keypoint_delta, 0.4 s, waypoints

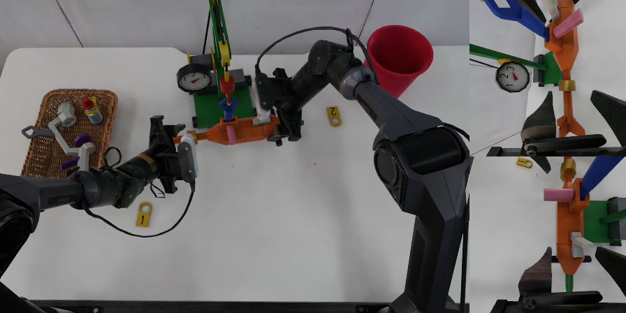R 66 720 429, -42 91 -1, -16 -6 99, 80. L -127 729 375, 38 61 69, 11 71 -69, 70. Camera 853, -1 90 43, 100 2 0

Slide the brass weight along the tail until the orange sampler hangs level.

R527464489488503510482484516 L490481481503502498502495503
